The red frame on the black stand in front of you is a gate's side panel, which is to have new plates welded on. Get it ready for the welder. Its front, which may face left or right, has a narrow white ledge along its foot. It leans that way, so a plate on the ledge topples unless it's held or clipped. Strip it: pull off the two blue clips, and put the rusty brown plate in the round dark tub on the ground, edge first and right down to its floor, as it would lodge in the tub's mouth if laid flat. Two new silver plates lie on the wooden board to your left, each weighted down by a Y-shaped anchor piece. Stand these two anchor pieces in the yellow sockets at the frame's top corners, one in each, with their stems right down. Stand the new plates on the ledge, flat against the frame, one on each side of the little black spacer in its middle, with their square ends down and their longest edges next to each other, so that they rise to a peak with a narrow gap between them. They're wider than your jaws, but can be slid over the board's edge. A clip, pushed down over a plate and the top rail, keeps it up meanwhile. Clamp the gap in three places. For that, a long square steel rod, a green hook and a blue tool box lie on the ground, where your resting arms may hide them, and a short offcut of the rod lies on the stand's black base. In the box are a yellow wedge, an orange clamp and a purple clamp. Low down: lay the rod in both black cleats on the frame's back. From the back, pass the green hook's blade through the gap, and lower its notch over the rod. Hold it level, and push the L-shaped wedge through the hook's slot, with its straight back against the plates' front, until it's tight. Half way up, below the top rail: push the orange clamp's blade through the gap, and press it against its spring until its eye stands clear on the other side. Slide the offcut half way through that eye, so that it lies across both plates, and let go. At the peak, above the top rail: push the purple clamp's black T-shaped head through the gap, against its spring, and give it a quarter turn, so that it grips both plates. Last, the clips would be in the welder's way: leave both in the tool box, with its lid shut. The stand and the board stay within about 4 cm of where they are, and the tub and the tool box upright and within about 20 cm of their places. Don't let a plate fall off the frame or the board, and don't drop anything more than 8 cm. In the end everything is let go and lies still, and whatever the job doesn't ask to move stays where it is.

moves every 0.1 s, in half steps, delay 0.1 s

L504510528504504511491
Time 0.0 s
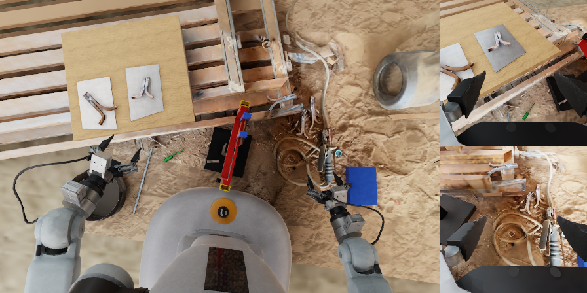C585 R590743250489559580599502513092e598647116 L427702277532556576592500462093e399650131

L508518558507508521491
L513518563507508521493
L513520561507508521489
L514524565507508523491e439518578
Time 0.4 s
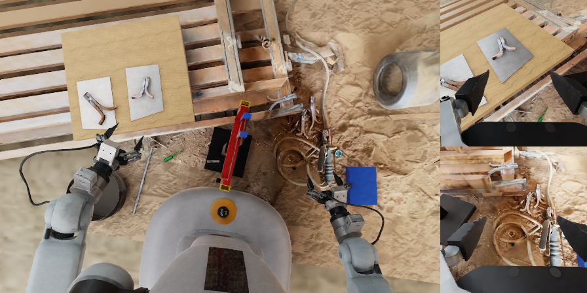C585 R590743250489559580599502513092e598647116 L429706289526557577589517457082e391656142

L511520561507508523494e439510578
L513522559507510523490
L512524565507508523491
L509524561507508521493
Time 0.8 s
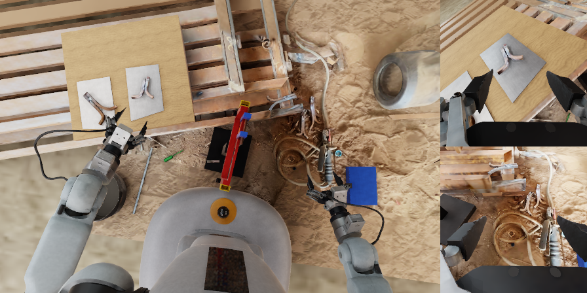C585 R590743250489559580599502513092e598647116 L431710302521557579582534454070e382659158

L509522561507508523489e467510583
L507522560507506523491e469508584
L509518553506508519494
L506516536503506514500
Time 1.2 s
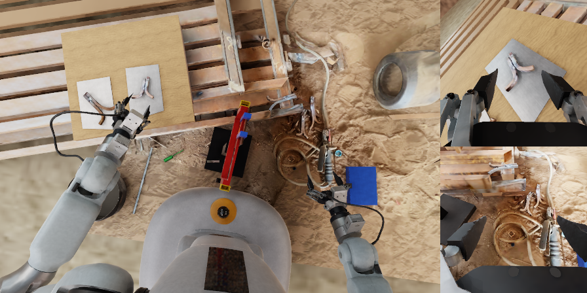C585 R590743250489559580599502513092e598647116 L434714314517556581573549451060e375660174

L499508516509526543500
L499504504514550575500
L500502500514558585500
L502504498514558585500
